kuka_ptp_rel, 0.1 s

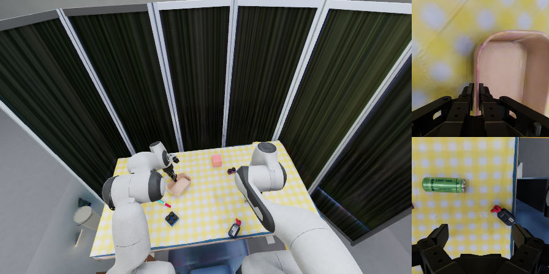R joints 0 -40 0 -153 0 113 44, 336 -250 313, 0 0 -100, -100 -2 0, 85. L joints 1 35 0 -105 -16 126 11, 582 209 45, -23 -23 -95, -67 -67 33, 8. Camera -71 -7 1138, 70 -2 -72, -7 -100 -3

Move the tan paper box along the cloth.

L: PTP_REL {A1 -0.01, A2 -0.24, A3 0.02, A4 -0.04, A5 0.02, A6 -0.18, A7 -0.05}
L: GRIP(8.1)
